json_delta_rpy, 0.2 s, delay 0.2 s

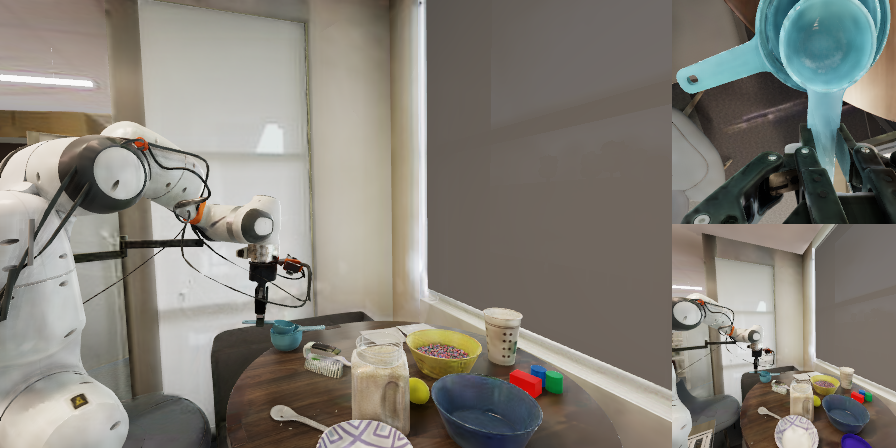R 366 339 85, -8 0 -100, -30 -95 3, 21. Camera 160 -561 407, 44 89 -6, 90 -45 -2

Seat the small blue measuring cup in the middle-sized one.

{"arm": {"position": {"x": -0.3, "y": 0.2, "z": -4.3}, "grip": 0.00}}
